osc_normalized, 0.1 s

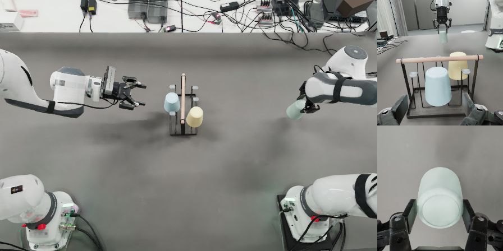R 409 -551 145, 0 1 -100, -100 -3 0, 59. L 443 148 186, 0 -95 -31, -100 0 0, 79. Camera -69 -8 1029, 40 -3 -92, -3 -100 2

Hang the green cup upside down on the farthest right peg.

[0.027, 0.123, 0.086, 0.006, -0.004, -0.001, 0.56, 0.000, 0.000, 0.000, 0.000, 0.000, 0.000, -0.85]
